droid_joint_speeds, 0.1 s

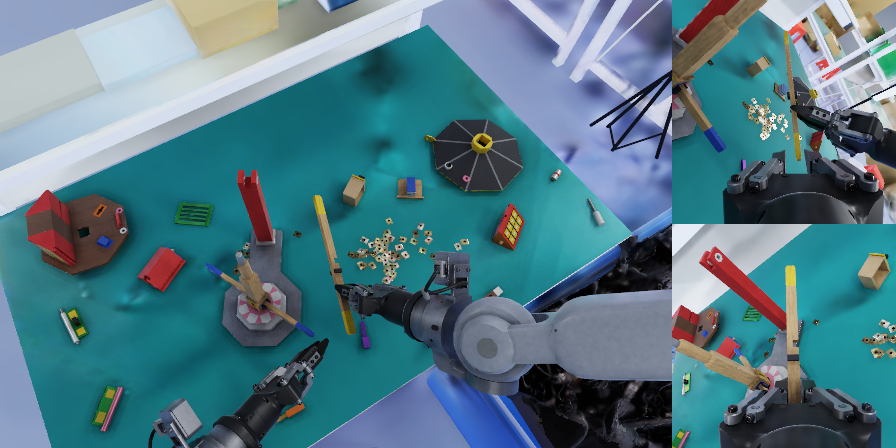R joints -135 -38 74 129 138 14 19, 420 -28 165, 51 53 -67, 16 -83 -53, 13. L joints 56 -21 28 -141 -100 -17 -24, 327 17 181, 66 -63 -40, -7 -59 80, 22. Camera 167 11 906, 45 -5 -89, -12 -99 0

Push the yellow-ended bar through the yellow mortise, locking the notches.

[-0.04, -0.06, 0.03, 0.02, 0.01, 0.09, 0.03, 1.00, 0.03, -0.04, 0.00, 0.00, -0.06, -0.04, 0.00, 0.76]
